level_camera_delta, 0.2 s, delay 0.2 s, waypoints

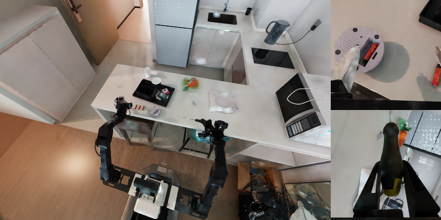R 285 877 441, -31 46 83, -28 -88 39, 28. L -352 939 653, -18 45 88, 98 2 19, 101. Camera 1023, 0 85 53, 100 0 0

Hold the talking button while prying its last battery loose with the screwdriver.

R501500499498501500472 L464494497511484501501
